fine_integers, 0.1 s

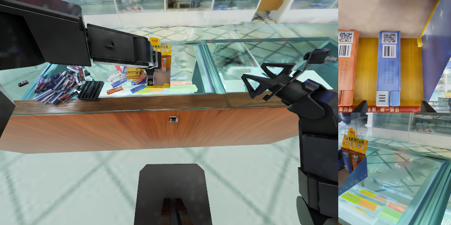R 511 -261 197, 85 52 -8, 53 -85 0, 99. L 712 107 91, 75 -1 -66, 1 100 0, 42. Base. Camera 221 28 438, 50 -1 -87, -1 -100 0
51102,-26075,19734,-19940,-5625,-18318,9930,71208,10667,9072,137,22876,-107,4224,0,0,0

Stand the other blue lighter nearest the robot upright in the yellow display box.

51106,-26078,19723,-19941,-5621,-18317,9923,68490,11521,11725,-2611,23094,-146,4322,-12,16,-4
